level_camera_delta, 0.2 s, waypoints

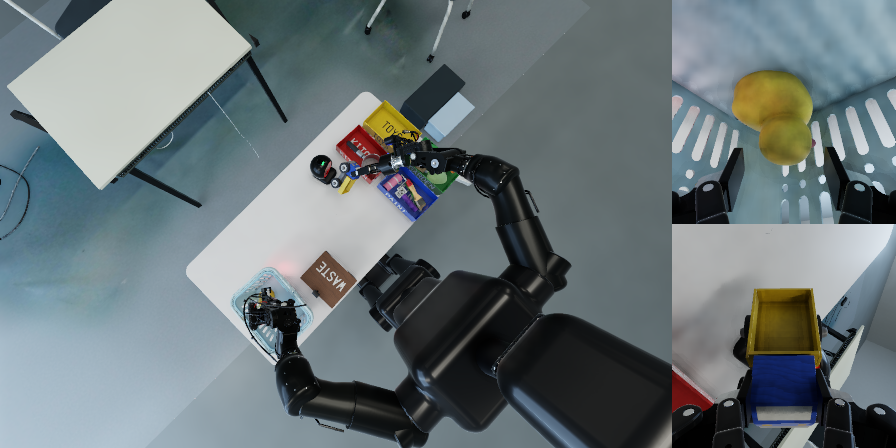R 81 901 290, -80 60 -5, -55 -76 -34, 47. L -302 980 -230, -50 87 -4, 8 0 -100, 62. Camera 1047, 0 100 10, 100 0 0

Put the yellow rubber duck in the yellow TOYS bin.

R515495515489515507454 L496514498500499500501
